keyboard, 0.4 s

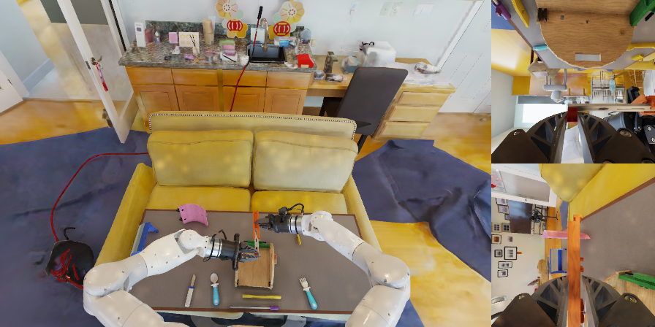R 86 1047 573, -87 42 25, 43 90 -2, 12. L 76 1033 428, 94 33 -1, 0 3 100, 9. Camera 1451, 2 74 67, 100 -3 0

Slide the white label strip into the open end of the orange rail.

R> x12 L> w44 k1 x9
